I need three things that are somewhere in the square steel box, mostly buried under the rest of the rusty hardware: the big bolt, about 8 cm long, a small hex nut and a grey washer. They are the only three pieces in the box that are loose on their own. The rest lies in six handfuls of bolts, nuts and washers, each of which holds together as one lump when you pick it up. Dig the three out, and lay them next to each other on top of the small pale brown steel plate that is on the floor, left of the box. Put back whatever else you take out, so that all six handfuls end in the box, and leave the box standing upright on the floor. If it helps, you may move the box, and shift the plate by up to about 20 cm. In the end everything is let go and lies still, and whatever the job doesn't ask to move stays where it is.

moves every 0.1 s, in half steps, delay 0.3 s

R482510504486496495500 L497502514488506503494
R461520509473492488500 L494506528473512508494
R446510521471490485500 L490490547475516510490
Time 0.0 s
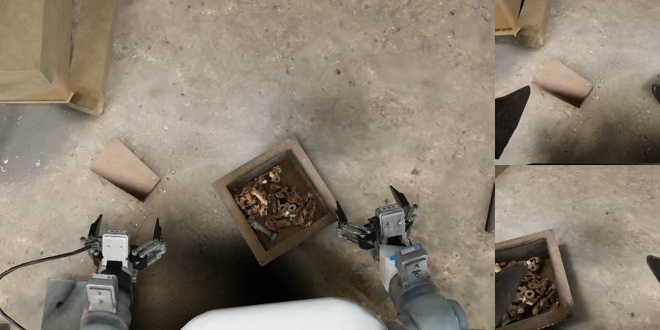C578 R550803307479557579596500526101e593727167 L445806297503559580600502495101e437730152

R444510523471488487500e592558639 L490488551475516508493e385540594
R444510525471488487500e695520750 L490492547473516510490e247470665
R450518520470484481500e680494807 L490494547475518512492
R449528512462482479500e618476827 L489508533467522515489e262386748
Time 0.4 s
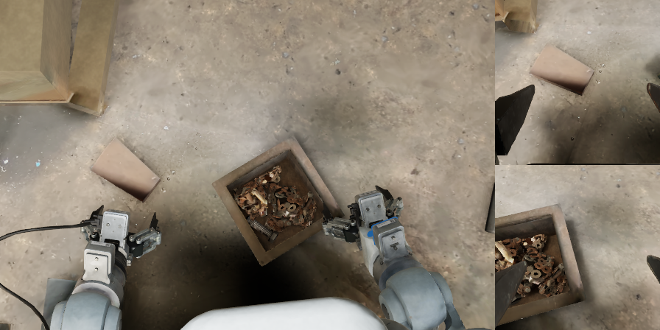C578 R543808307481574564595498531101e596735179 L444809300506574567599504486093e425735163

R459534512458482472500e557468816 L473512534462522519492e321372757
R466532519458482470500e507462794 L459508539464520521489e385374737
R468530525460482470500e469454762 L456504542464518521493e431372719
R467524535466484473500e442446726 L458504547464518519490e463362714
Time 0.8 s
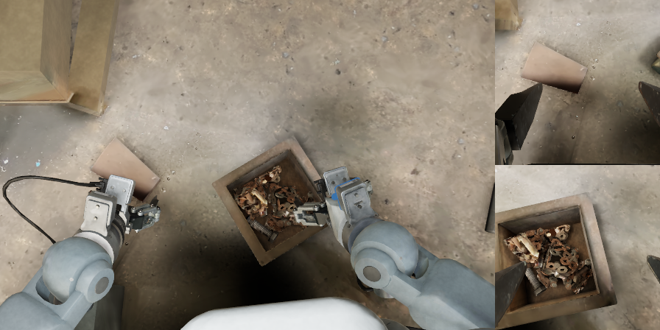C578 R529812310481588543592501538101e619736231 L447809308511587549596503472080e385724202

R464518541474488480500 L454502548464516519493e489344716
R481512529485494487500 L446498542472512518495e500366665
R486514519487494489500e459458583 L440494545474510518492e515366650
R479516508483494490500e452448588 L444494545481508516493e529380629
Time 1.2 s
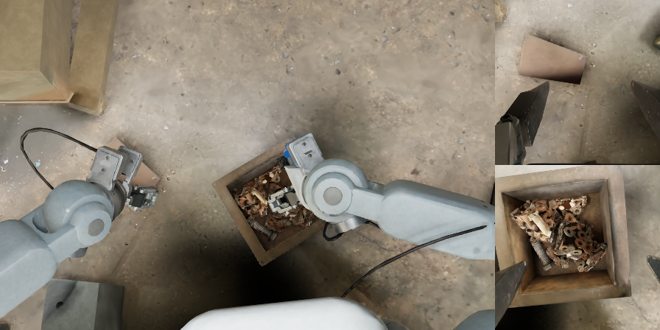C578 R521817311491598517588500547101e614730271 L447810312511594532592502462070e374708233

R478510522487494491500 L458494543487508515495e534410597
R488510519489496491500 L476498524489506509500
R495506512494498495500e472460544 L487498515494504505500
R501502510e487462531 L489500513494504503494e525462540
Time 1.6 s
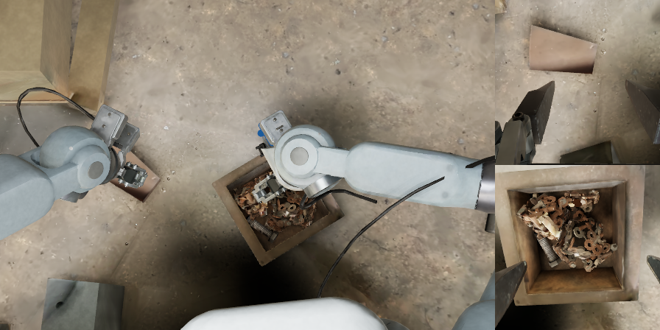C578 R516820313497600505586500551101e604722289 L441810318506599515589502455062e377688259

R504500504 L493502513490506503494e537452555
L486500521490506505495
Re490470521 L486500521489504507500
Re487460529 L488500519489504507500e555452557
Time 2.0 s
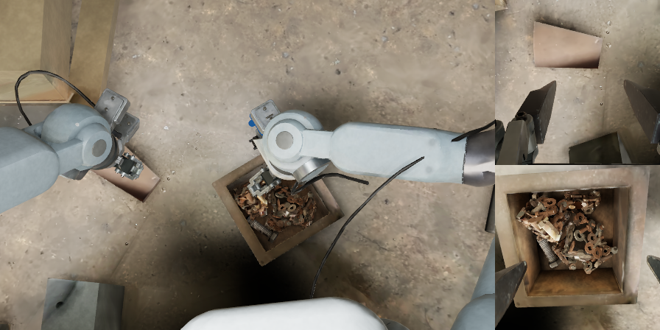C578 R515821315500600501585500552101e599715298 L440811320504600508587501451059e382679270

R503498506 L488498517494504503500
L485498513
Re493480511 L492502503e507490507
Re493480513 L498500500e507490507
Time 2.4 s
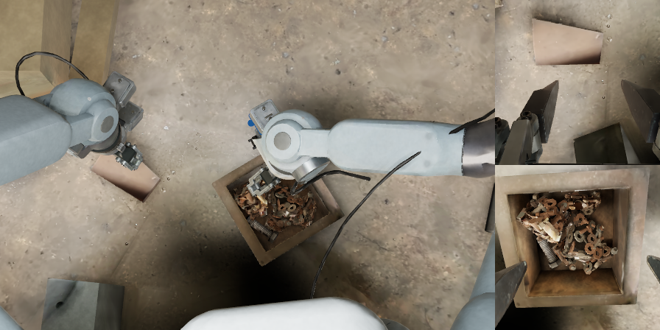C578 R515821315500600501585499552101e598711301 L440811323501600500585499448056e391671280

L498498502
hold
hold
hold
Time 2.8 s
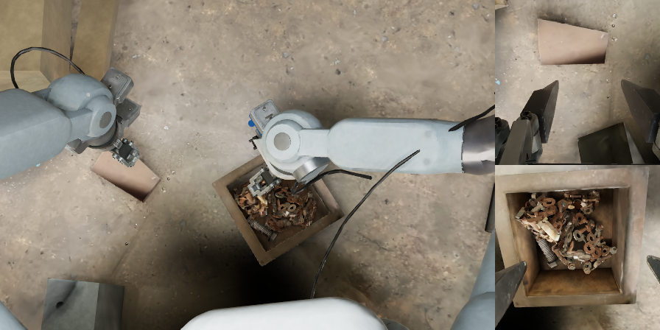C578 R515821315500600501585499552101e597709302 L438811324500600500585500448056e393669282

hold
hold
hold
hold
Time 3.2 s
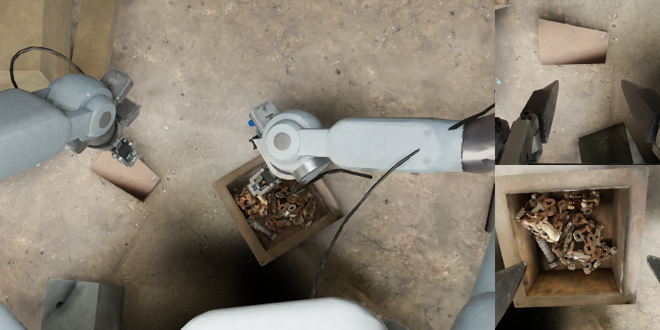C578 R515821315500600501585499552101e597709302 L438811324500600500585500448056e393669282

R479510492497514506494
R459518486495528512494
R453522482495530514489
R461520485495526512492e490512499
R469516487495520510495e492506501
R486508497498510504500
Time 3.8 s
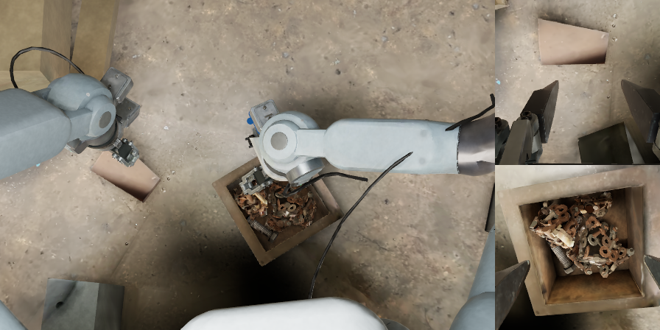C578 R508824314493600500592506538094e596711301 L438811324500600500585500448056e393669282

R488508495498510504493
R483508492497512506493
R485510489498510504495
R487508493498510504500
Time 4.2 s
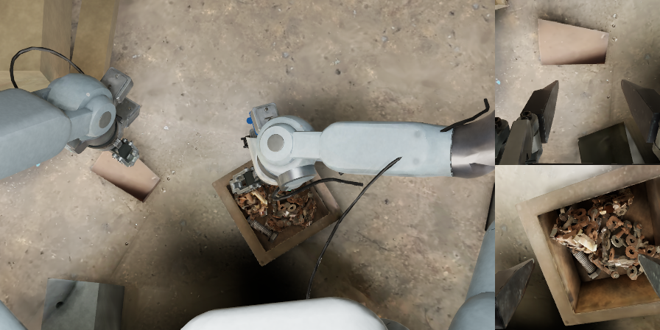C578 R504826312489599498595511529089e595713301 L438811324500600500585500448056e393669282

R487506493498510504500
R487506493498508504500
R487508491498508504500
R491506493498506504500
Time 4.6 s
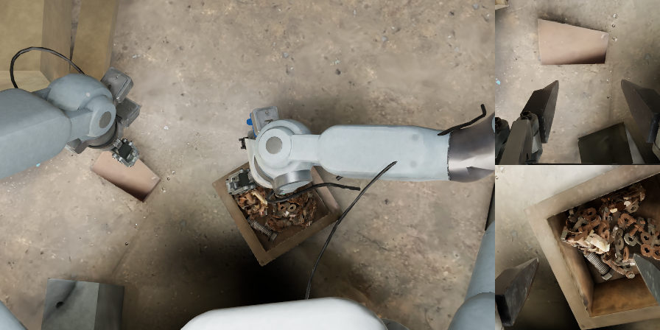C578 R501827311486599498597515521083e594715300 L438811324500600500585500448056e393669282

R496504496
hold
hold
hold
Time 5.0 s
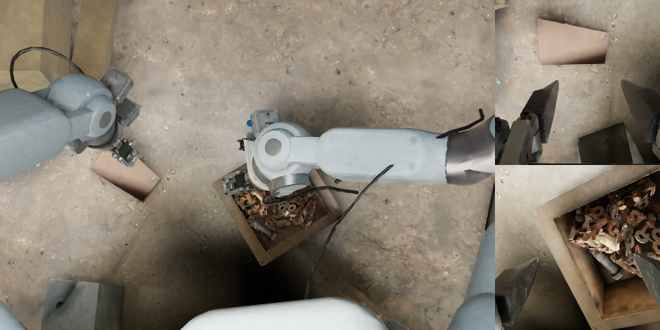C578 R499828311483599498597517516083e594717299 L438811324500600500585500448056e393669282

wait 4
R504502498506484497500
R504502496510468495500
R501500492510462495500
R500500496512464495500
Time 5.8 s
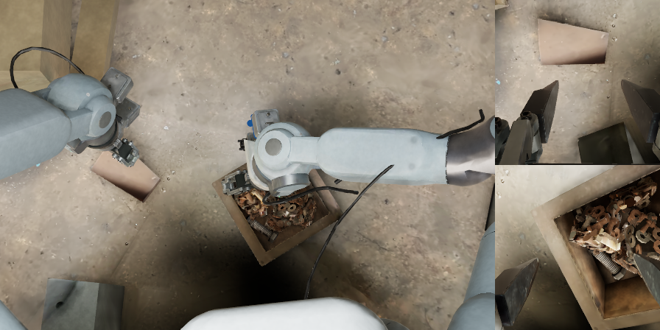C578 R499828310483599498597517518083e594717299 L438811324500600500585500448056e393669282

R502502496513464493500
R501502494513462493500
R500500496512462495500
R503502494510464495500
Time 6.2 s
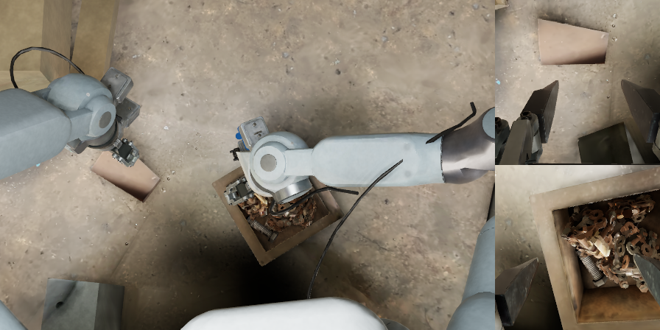C578 R500829310488599502590510543083e592715301 L438811324500600500585500448056e393669282

R503502494510464495500e472464528
R501502494512462495500e465456533
R504500500515462493500
R506502497513462493500
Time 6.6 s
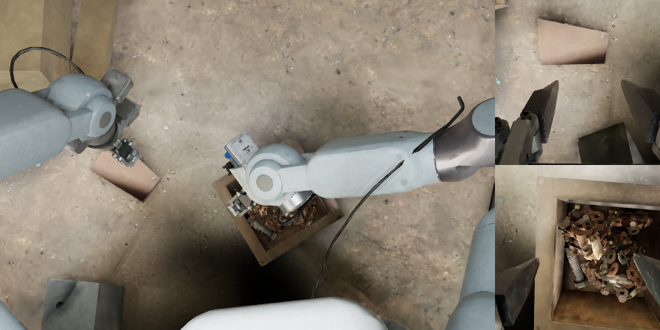C578 R501830308490599508575503566083e589712304 L438811324500600500585500448056e393669282

R503502494511462493500e462460527
R503502494511464493500e451452530
R504500500514462495500
R508502499512462495500
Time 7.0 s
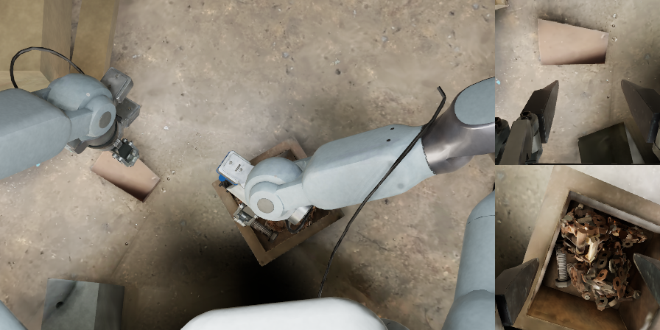C578 R501831307491599514552492585083e582705309 L438811324500600500585500448056e393669282

R507502493511464493500e454464518
R502502496513464493500e446460519
R504500498513462493500
R508502497513462493500
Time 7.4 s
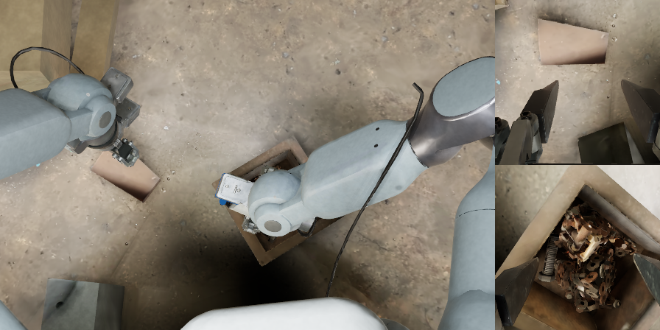C578 R502831307490598520530484594083e576699313 L438811324500600500585500448056e393669282

R506502497512462495500
R505504494511464493500
R506502497511464493500e459480507
R504502496512462495500
